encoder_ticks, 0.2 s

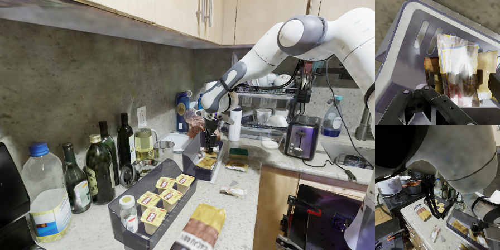R joints -33 43 9 -95 -5 137 -63, 620 -282 50, 1 4 -100, -63 78 2, 71. Camera 200 578 487, 52 -80 -31, -84 -55 1
1675,2539,2146,969,1986,3611,1336,71

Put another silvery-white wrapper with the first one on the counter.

1695,2542,2127,969,1967,3621,1366,72
